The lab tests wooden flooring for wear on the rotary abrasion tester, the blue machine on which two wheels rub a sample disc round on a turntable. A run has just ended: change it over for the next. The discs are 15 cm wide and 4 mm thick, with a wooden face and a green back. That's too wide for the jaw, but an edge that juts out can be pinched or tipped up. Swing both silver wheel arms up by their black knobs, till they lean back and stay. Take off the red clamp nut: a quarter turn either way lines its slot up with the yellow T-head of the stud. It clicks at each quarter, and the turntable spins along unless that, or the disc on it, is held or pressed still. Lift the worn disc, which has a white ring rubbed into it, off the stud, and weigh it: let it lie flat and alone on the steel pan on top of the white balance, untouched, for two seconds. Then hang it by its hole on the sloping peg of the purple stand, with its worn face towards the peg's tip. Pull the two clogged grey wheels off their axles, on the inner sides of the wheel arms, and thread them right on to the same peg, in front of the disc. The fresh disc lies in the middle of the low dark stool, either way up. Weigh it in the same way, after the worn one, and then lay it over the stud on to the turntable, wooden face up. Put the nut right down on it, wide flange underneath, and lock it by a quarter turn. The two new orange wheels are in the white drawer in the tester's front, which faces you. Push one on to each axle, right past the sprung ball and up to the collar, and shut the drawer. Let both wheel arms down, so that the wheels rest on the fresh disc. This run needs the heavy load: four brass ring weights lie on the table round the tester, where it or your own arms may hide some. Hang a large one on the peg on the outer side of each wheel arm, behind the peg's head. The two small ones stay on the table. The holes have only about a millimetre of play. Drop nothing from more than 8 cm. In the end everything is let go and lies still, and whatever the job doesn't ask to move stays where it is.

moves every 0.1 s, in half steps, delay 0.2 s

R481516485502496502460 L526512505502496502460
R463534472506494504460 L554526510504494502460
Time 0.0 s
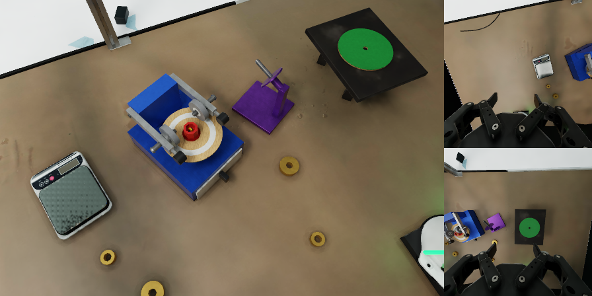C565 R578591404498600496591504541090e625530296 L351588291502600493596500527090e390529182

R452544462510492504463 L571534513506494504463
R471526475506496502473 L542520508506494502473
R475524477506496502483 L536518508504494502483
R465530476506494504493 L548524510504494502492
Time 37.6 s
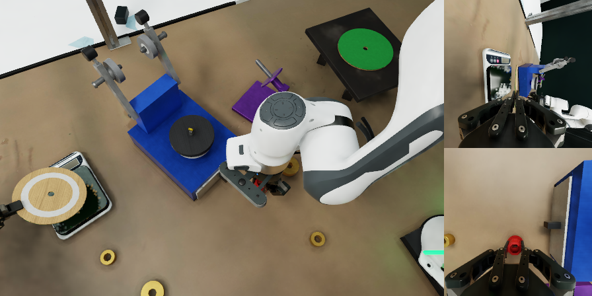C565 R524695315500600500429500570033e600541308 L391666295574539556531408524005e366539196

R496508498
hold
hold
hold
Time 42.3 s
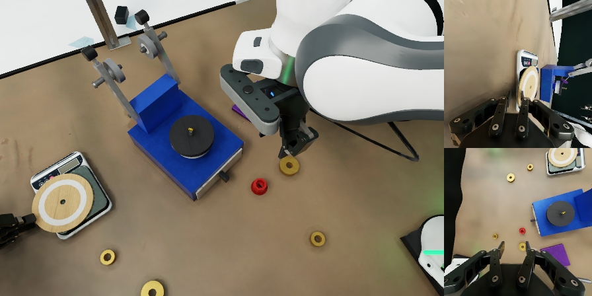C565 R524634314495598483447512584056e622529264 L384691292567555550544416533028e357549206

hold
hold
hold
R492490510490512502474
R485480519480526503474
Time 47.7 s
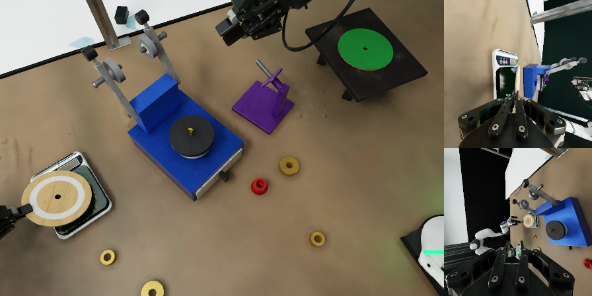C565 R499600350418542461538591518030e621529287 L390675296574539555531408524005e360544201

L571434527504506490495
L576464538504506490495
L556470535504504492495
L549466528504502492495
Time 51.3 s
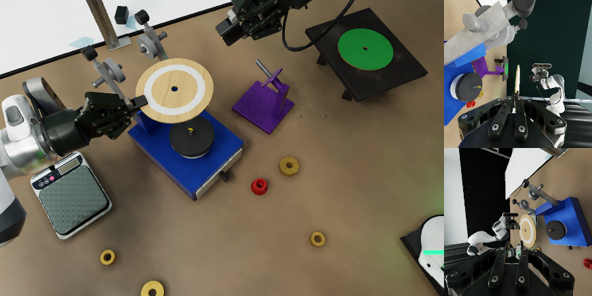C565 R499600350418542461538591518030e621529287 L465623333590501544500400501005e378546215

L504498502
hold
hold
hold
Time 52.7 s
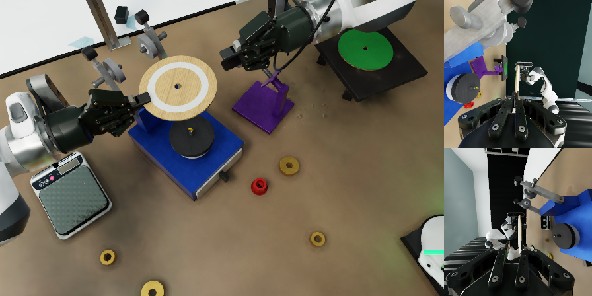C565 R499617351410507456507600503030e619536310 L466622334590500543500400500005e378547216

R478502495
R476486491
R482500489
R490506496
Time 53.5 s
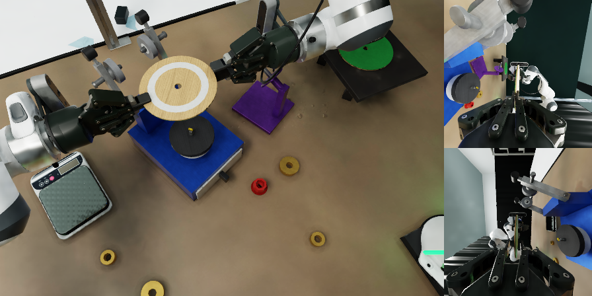C565 R494622348410499456499600500030e617540317 L466622334590500543500400500005e378547216

R488502497
R488504495
R494504498500502498470
R498502502500502500470
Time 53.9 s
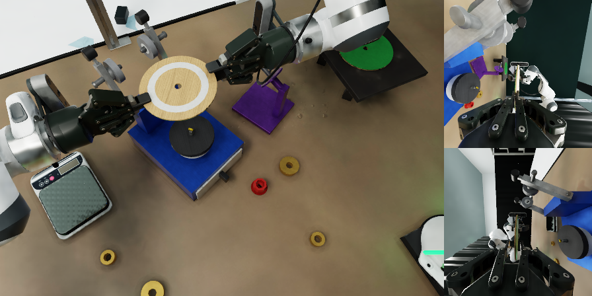C565 R492622347410499456499600500030e616540317 L466622334590500543500400500005e378547216

R500502502500500500473
R500502500500500500483
R500502500500500500493
R500502500500500500495
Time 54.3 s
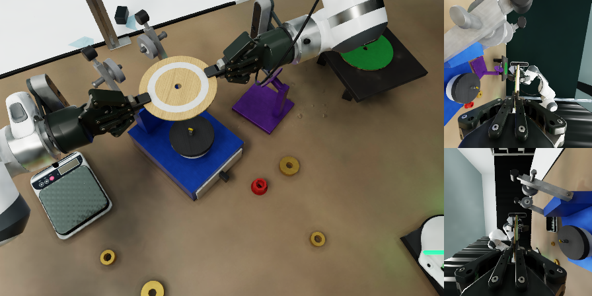C565 R491622347410500457500600500006e616540317 L466622334590500543500400501005e378547216

R500500500500500500495
R500500500500500500495
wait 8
L500500500500500500531
L500500500500500500531
L500500500500500500530
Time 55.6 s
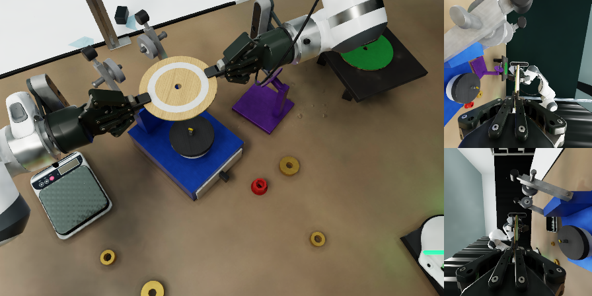C565 R491622348410500457500600500005e616541317 L466622334590500543500400501005e378547216

L500500500500500500520
L500500500500500500511
hold
hold
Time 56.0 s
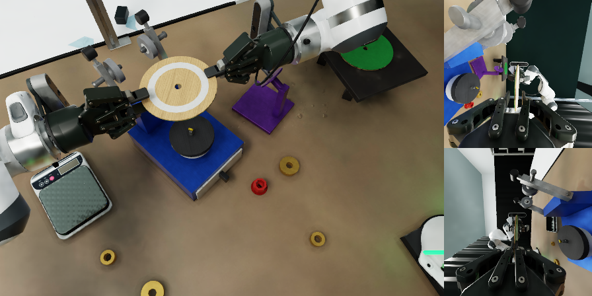C565 R491622347410500457500600500005e616541317 L466622334590500543500400500035e378547216

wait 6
L473500487
L445500473
L443500471
R513504527494504490495 L451488472498502506494
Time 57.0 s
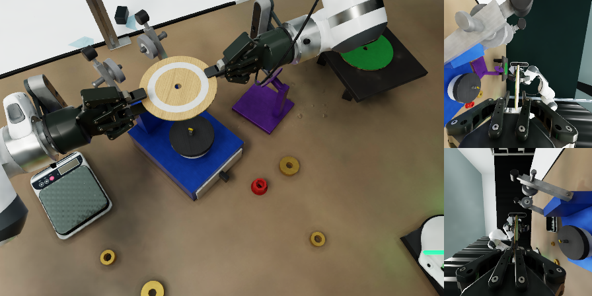C565 R491622348410500457500600500005e616540317 L463622333590500543500400500036e378546214

R528508551489508479495 L455478474493502512494
R531506556489506477495 L451472474493500512495
R526506545489504479495 L451470472493500514500
R522512547489504479495 L453472474491500518500
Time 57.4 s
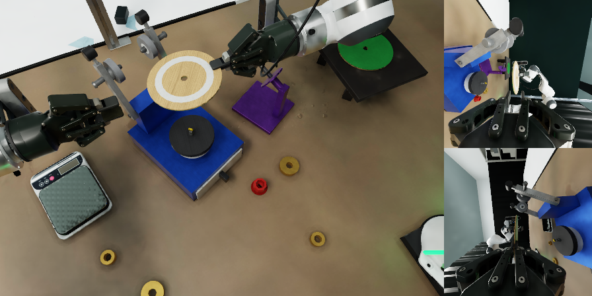C565 R495623355408506460509599494005e617540316 L452619328590506543505400503030e379540206

R528510553489506479495 L447460474489500522500
R530508553489506479495 L449460472489500522500
R528510551489506477495 L449466472491502520500
R526510549489506477495 L447464474491502518500
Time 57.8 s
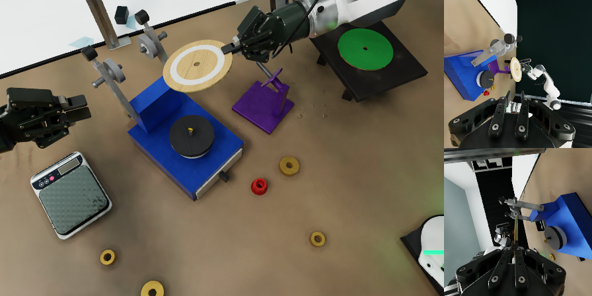C565 R501625365408516463523596485005e619539316 L441612323588521543518402509030e387532193

R528508551489506479495 L447462472489500518500
R530510551489504479495 L449464472489500520500
R530510553489504477495 L449464472491500520500
R529512559487506477495 L471478485496502510500
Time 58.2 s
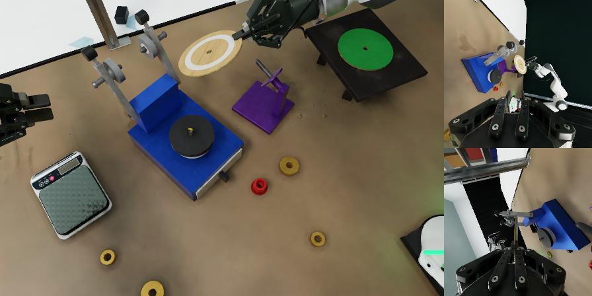C565 R507626376410527466537590475005e620539316 L430604318584535540532407516030e395529183

R529514561487508475495 L492494496
R526512551489504479495 L504506500
R526514547489504477495
R534520550485508473495
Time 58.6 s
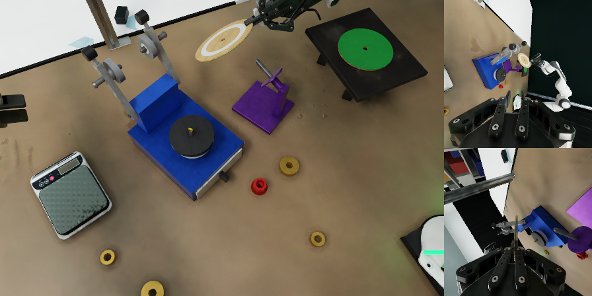C565 R513628388414539468549580465005e621540319 L425601315582542538538409518030e398528179

R526516539491506480495
R525528515489504479496
R528544497485506477495
R528538501491504482495
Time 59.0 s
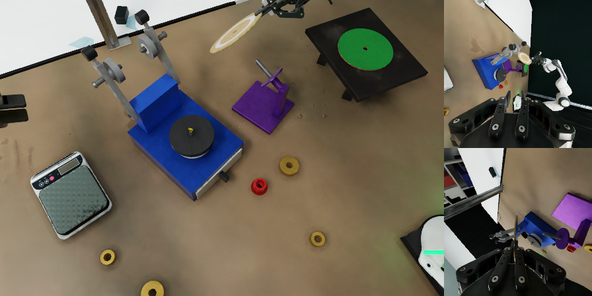C565 R519631396419550468559567456005e620542322 L425600315582542539538409518030e398528179

R520526497495504488495
R514524491495504488495
R515526487495502488495
R512520491496502490495
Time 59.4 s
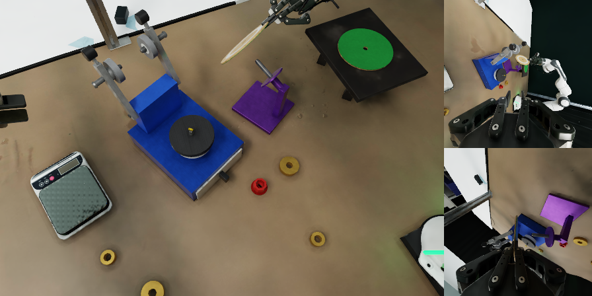C565 R524638396424557467565556449005e620543322 L425600315582542539538409518030e398528179

R512516495496502494495
R510514492498502494495
R508514492498500494495
R508512494498502494495
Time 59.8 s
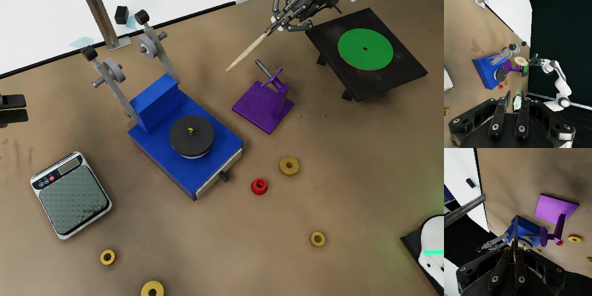C565 R526641394427560466567551446005e620542321 L425600315582542539538409518030e398528179

R508514494496502494496
R508512496
R502504498
hold
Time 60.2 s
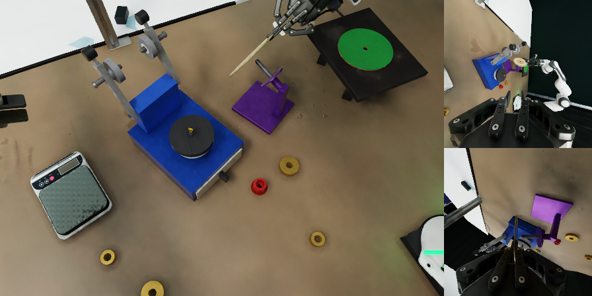C565 R528644392429562466568547444005e620542321 L425600315582542539538409518030e398528179

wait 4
R506502498
R510502494
R510500494
R510502492
R510504490
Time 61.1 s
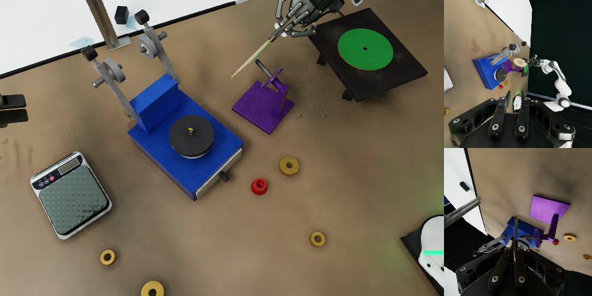C565 R529644392430562466568547444005e620542320 L425600315582542539538409518030e398528179

R508506490
R508502492
R508502492
R508504492
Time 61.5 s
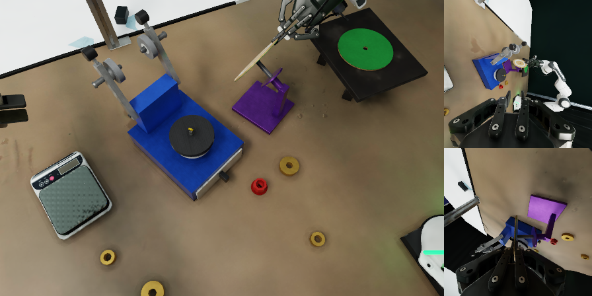C565 R531645391430562466569547444005e620541319 L425600315582542539538409518030e398528179

R508504492
R508506492
R508504492
R508504492
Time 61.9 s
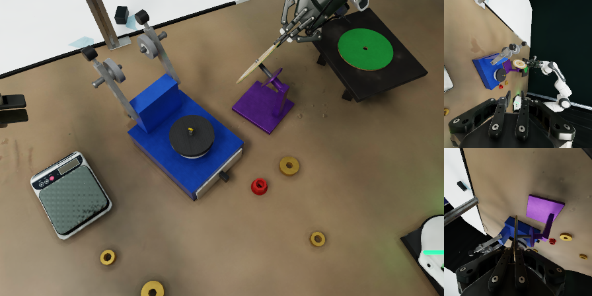C565 R533646389430562466569547444005e621540319 L425600315582542539538409518030e398528179

R508504492
R508506492
R506506492
R508504492
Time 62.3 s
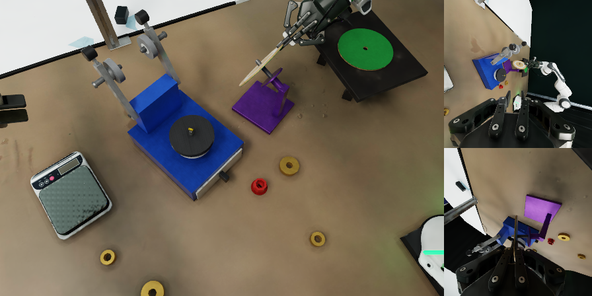C565 R534647388430562466569547444005e621540318 L425600315582542539538409518030e398528179

R508504492
R508504492
R508504492
R506504492
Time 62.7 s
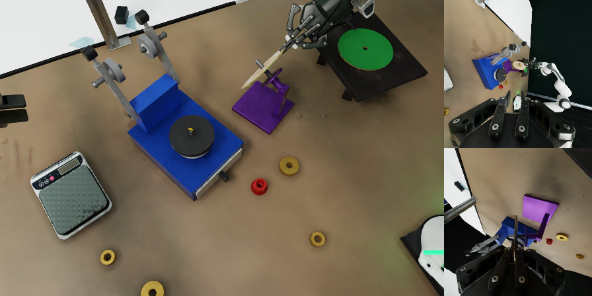C565 R536649387430562466569547444005e622539317 L425600315582542539538409518030e398528179

R508504492
R508506492
R508506492
R506504492
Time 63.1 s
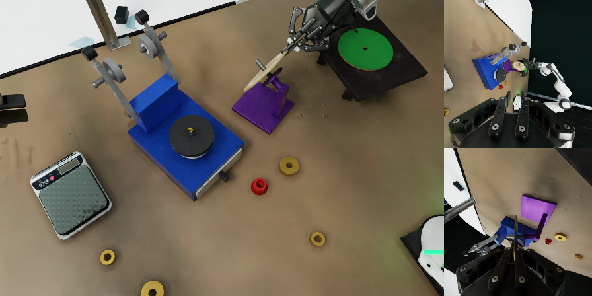C565 R537650385430562466569547444005e622539317 L425600315582542539538409518030e398528179

R508504490
R508504490
R508506492
R506506492
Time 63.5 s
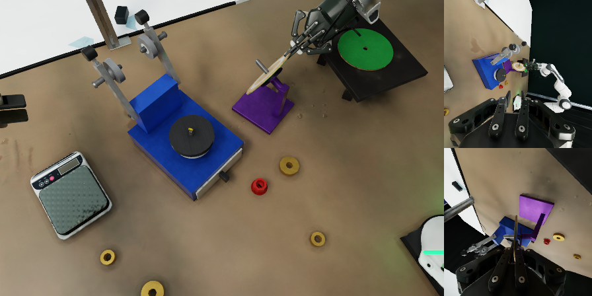C565 R539651384430562466569547444005e622538316 L425600315582542539538409518030e398528179

R506504492
R504502494
hold
hold
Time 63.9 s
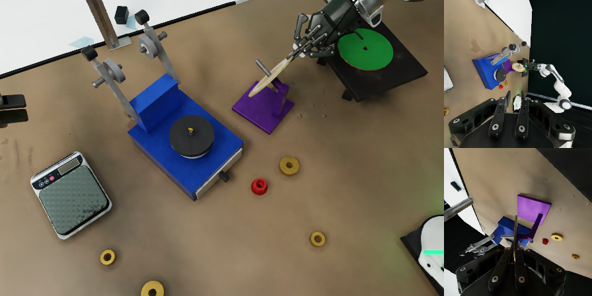C565 R541652383430562466569547444005e623538316 L425600315582542539538409518030e398528179

hold
R500500498500500500525
R500500498500500500525
R500500500500500500524
R500500502500500500514
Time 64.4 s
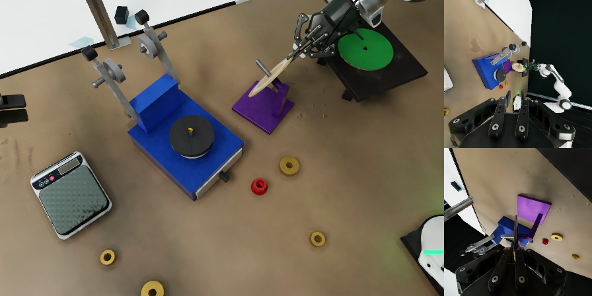C565 R541652383430562466568547444011e623538315 L425600315582542539538409518030e398528179

R500500502500500500505
hold
hold
hold
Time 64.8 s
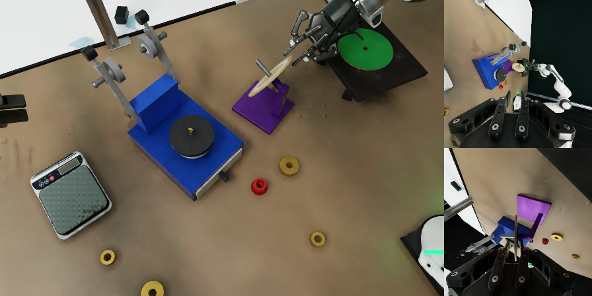C565 R541652383430562466568547444030e623538315 L425600315582542539538409518030e398528179

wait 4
R526478511
R551454524
R533442518507502488540
R494454500513504479540
R455466482519506469540
R461468486519510469532
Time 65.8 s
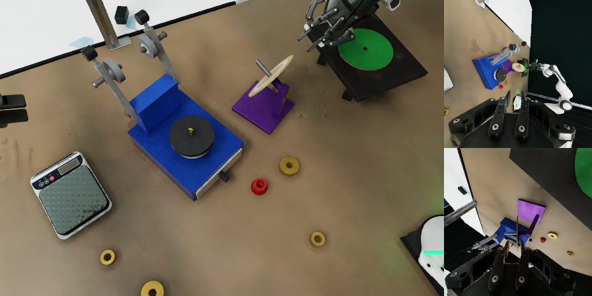C565 R547643387432566469570545445037e625535311 L425600315582542539538409518030e398528179

R472464493517510469523
R466462490517508469514
R443456487517510471505
R425448485519512475500
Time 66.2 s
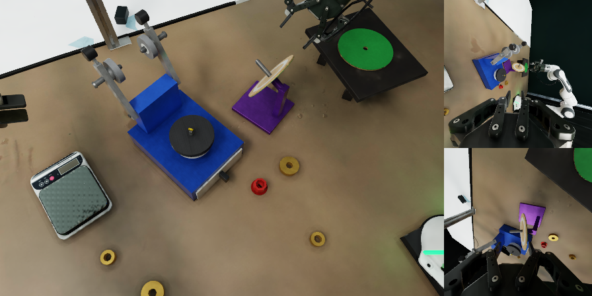C565 R538635385448584483576536446072e622531298 L425600315582542539538409518030e398528179

R427464485515510483500
R437482487510508490500
R442492491506506492500
R464494498504504494500
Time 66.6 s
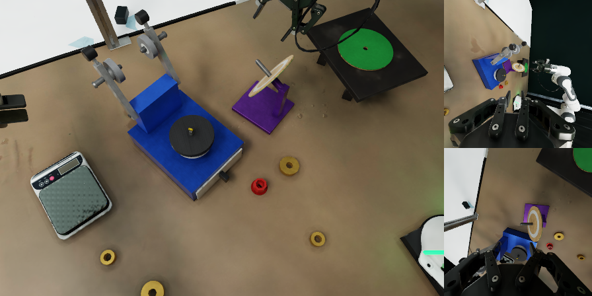C565 R523626381461592496577531445074e620530292 L425600315582542539538409518030e398528179

R458488492506504496500
R454486494508506498500
R429484483508508496500
R456492490504504496500
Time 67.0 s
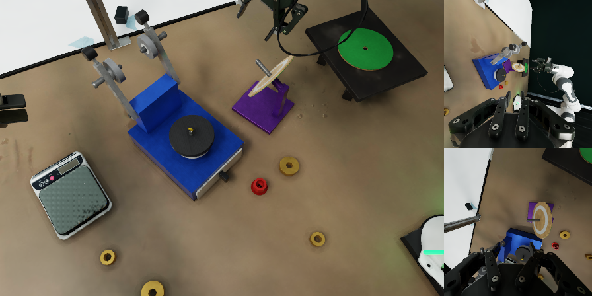C565 R514624380464593502576531443074e617531294 L425600315582542539538409518030e398528179

R464492498506504498500
R452486496508506500500
R427482483510506500500
R458492490504504500500
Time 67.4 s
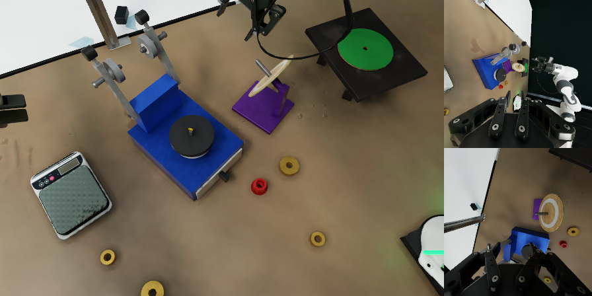C565 R503622378465593508575533442074e614532296 L425600315582542539538409518030e398528179

R466494500506506502500
R450488496510506504500
R425484481514506505500
R431496485518508509500
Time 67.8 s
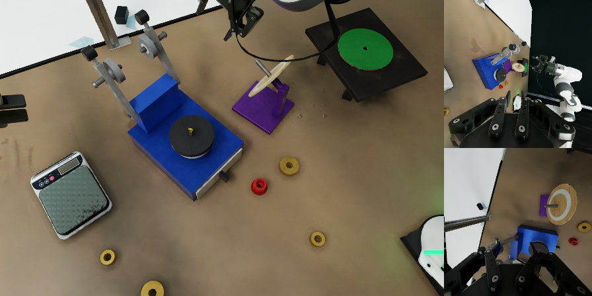C565 R492619376464592514572537441074e611533297 L425600315582542539538409518030e398528179

R436506495521510513500
R458512492516508511500
R464516492516506511500
R470512503519508513500
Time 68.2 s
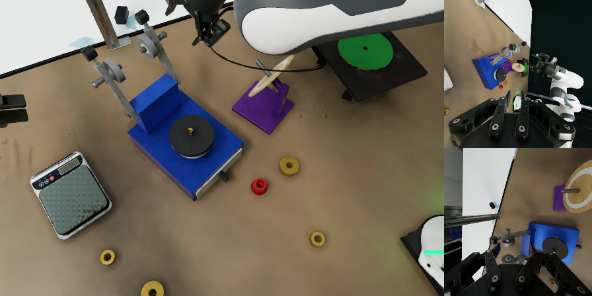C565 R477618372459587527566549443074e606535298 L425600315582542539538409518030e398528179

R462522492517506513500
R478516495510504506500
R488502505510504504500
R486502501510504506500
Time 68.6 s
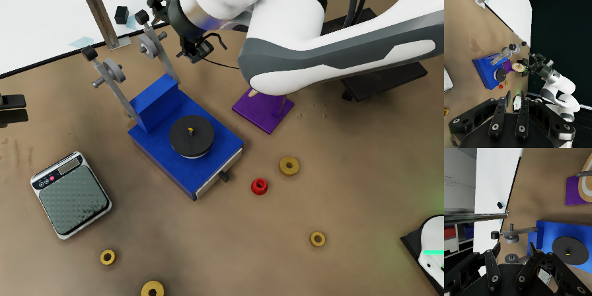C565 R470622371453580538559560446074e602537299 L425600315582542539538409518030e398528179

R480510493508502508500
R486510499508502506500
R490504504508504504500
R486504497506504504500
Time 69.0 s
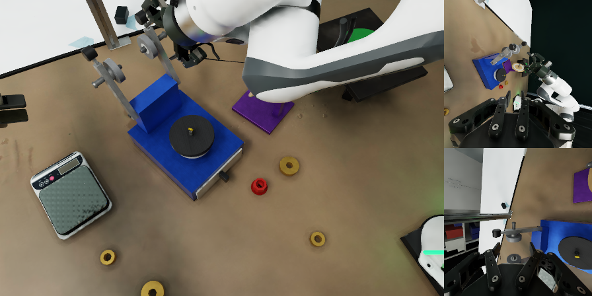C565 R467623370450575543555566449074e600538299 L425600315582542539538409518030e398528179

R486504497506502504500
R488504501508502504500
R494502502
hold
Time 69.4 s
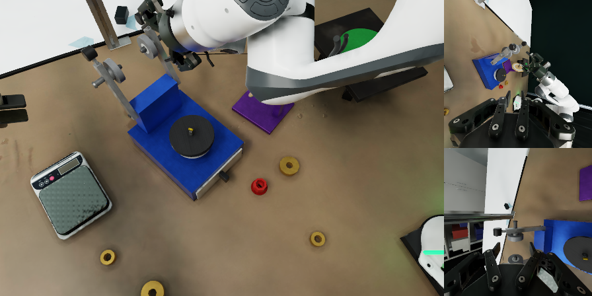C565 R464624370449572548552570451074e597539298 L425600315582542539538409518030e398528179

hold
hold
hold
hold
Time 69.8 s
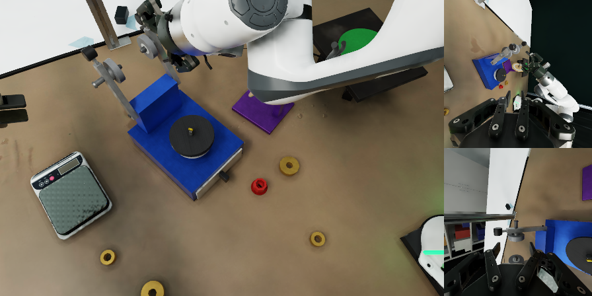C565 R464624370449571549551571451074e596540298 L425600315582542539538409518030e398528179

R487518511
R477532521
R473534523
R479524519
R485514513
R485516511
